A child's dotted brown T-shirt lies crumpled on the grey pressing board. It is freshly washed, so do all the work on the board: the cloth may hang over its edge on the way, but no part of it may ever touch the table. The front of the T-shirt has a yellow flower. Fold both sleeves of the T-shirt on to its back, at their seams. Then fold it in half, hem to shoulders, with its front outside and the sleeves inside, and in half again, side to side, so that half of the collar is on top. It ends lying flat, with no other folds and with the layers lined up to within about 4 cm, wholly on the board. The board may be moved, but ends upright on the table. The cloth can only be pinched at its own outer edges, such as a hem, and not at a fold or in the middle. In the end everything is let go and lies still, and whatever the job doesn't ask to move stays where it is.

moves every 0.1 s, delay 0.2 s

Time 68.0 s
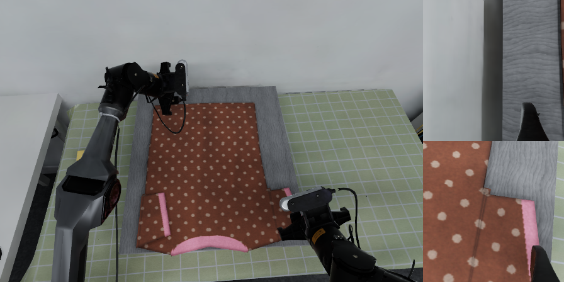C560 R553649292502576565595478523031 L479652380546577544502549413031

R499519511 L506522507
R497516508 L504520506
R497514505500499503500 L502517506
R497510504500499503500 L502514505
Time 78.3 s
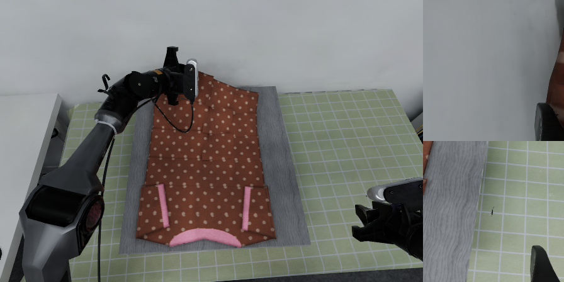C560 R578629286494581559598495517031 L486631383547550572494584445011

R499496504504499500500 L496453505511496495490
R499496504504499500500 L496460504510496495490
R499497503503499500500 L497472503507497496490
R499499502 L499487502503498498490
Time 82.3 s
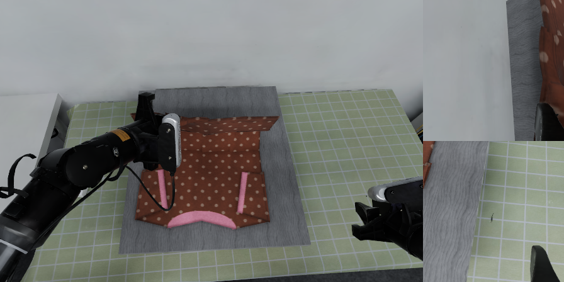C560 R578628287493579561598495518031 L482611326550553568496580441011

L498511470
L498514471498500499490
L498518470498500499490
L498523465498500499490
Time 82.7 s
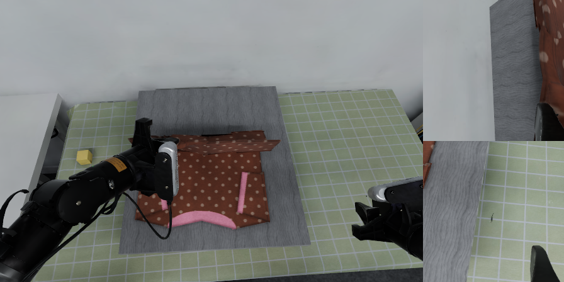C560 R578628287493579561598495518031 L482615315551555567496579439011

L498518473
L498520476498500500490
L498524477498500499490
L498531474497500499490
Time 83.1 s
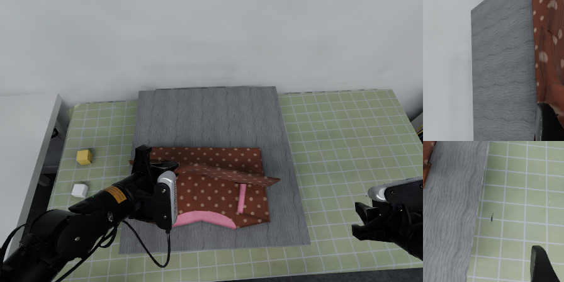C560 R578628287493579561598495518031 L482622305551557565496577436011

L498524480
L499525481497499499490
L499528481497499498490
L499533479497499499490
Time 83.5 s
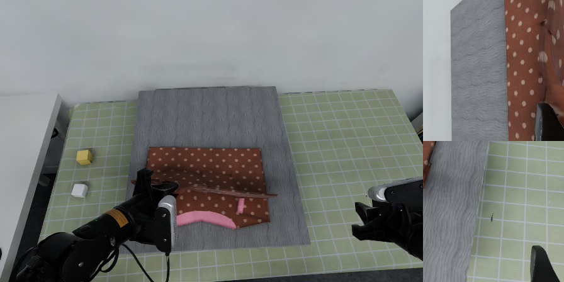C560 R578628287493579561598495518031 L481631297552559562495574433011

L498527484
L499522487499499500490
L499519489
L499518490499499500490
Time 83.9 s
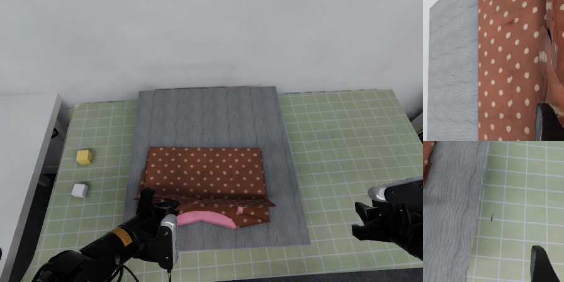C560 R578628287493579561598495518031 L481641291551561560495572431011

L498516492
L498514493
L499512494
L499511495499500501490
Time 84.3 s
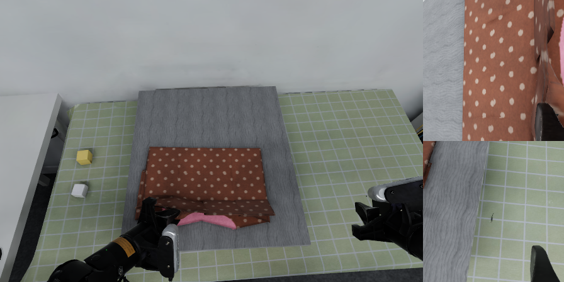C560 R578628287493579561598495518031 L481647288551562560496571430011

L499511496
L499512495
L499513495
L499510496
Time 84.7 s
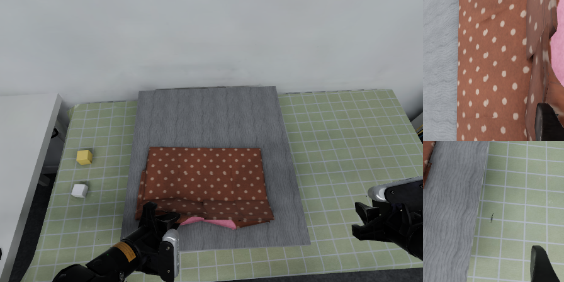C560 R578628287493579561598495518031 L481648286551562560495572430011

L499507498
L499506498
L499506499
L498506499
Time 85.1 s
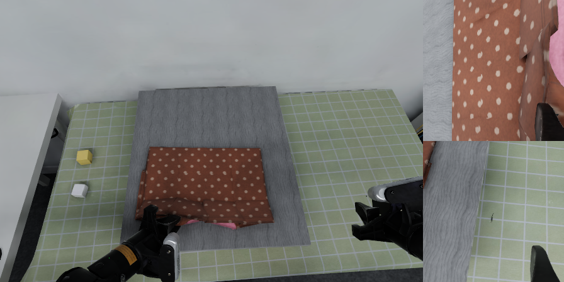C560 R578628287493579561598495518031 L481650286551562560495572431011

L498505499
L499504499
L499502499
hold
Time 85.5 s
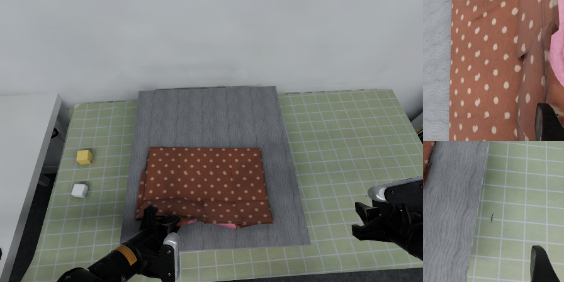C560 R578628287493579561598495518031 L481651285551562560495571430011

hold
hold
hold
L500500500500500500514
L499499499500500500512
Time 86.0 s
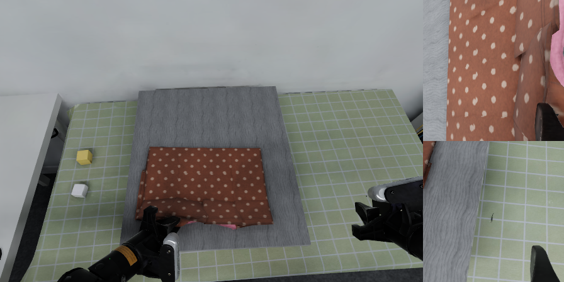C560 R578628287493579561598495518031 L481651285551563559496571429011

L499488498501499496518
L498476497502498492509
L506471501499496488506
L515471507495494486500
